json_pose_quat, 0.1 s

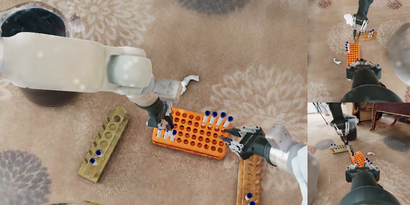R 452 -100 203, 28 64 -71, 92 -39 0, 24. L 418 45 234, 1 -34 -94, -100 -2 0, 15. Camera 87 -15 1212, 36 12 -92, 31 -95 0
{"right": {"position": [0.452, -0.100, 0.203], "rotation": [0.207, -0.772, -0.511, -0.317], "gripper": 0.024}, "left": {"position": [0.418, 0.045, 0.234], "rotation": [0.120, 0.704, -0.689, 0.123], "gripper": 0.015}}

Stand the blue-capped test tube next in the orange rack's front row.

{"right": {"position": [0.453, -0.081, 0.205], "rotation": [0.208, -0.770, -0.513, -0.319], "gripper": 0.025}, "left": {"position": [0.436, 0.021, 0.236], "rotation": [0.117, 0.704, -0.689, 0.126], "gripper": 0.000}}
